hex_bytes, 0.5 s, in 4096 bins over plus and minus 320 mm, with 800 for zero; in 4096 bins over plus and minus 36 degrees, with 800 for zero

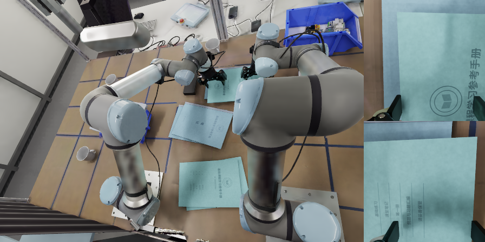R 91 865 613, -15 99 2, 98 15 -12, 88. L -111 868 639, 15 99 -2, 98 -15 -12, 88. Camera 927, -30 84 44, 94 34 0

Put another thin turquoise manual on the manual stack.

8787B481A7ED81283800088B7B47FF7FA80F83C00D
